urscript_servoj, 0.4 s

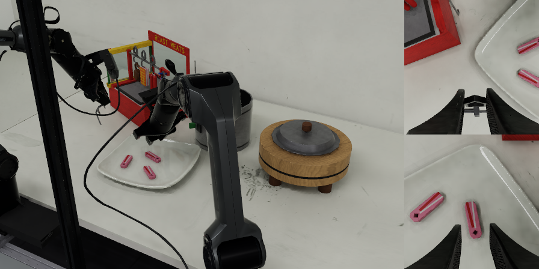R joints 46 116 -82 12 28 -28, 329 92 86, 29 48 -83, 90 -42 7, 27. L joints -7 74 -52 -9 40 43, 320 244 173, 51 -15 -85, -62 -74 -25, 21. Camera -546 -541 711, 76 42 -50, 49 -87 0
servoj([0.8053, 2.0184, -1.4359, 0.2031, 0.4825, -0.4833]) # right
rq_move(186) # right
servoj([-0.1231, 1.2851, -0.9003, -0.1587, 0.6999, 0.7558]) # left
rq_move(202) # left

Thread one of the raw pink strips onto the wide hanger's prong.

servoj([0.7656, 2.1903, -1.6979, 0.2542, 0.7744, -0.6158]) # right
rq_move(187) # right
servoj([-0.1115, 1.2250, -0.9243, -0.2557, 0.5825, 0.5112]) # left
rq_move(255) # left
